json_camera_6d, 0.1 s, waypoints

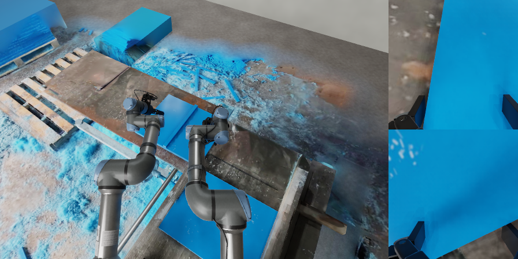R 91 107 1389, -19 63 76, 90 -21 39, 87. L -253 -116 1546, 41 10 91, 88 21 -42, 86. Camera 1216, 0 -57 -82
{"right": {"position": [0.091, 0.107, 1.389], "rotation": [-0.403, -0.749, 0.525, 0.896, -0.207, 0.392], "gripper": 0.087}, "left": {"position": [-0.253, -0.116, 1.546], "rotation": [0.238, -0.971, 0.006, 0.883, 0.213, -0.419], "gripper": 0.086}}

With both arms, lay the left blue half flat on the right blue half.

{"right": {"position": [0.084, 0.103, 1.389], "rotation": [-0.409, -0.751, 0.519, 0.892, -0.211, 0.399], "gripper": 0.087}, "left": {"position": [-0.246, -0.120, 1.542], "rotation": [0.247, -0.969, 0.005, 0.882, 0.222, -0.416], "gripper": 0.086}}
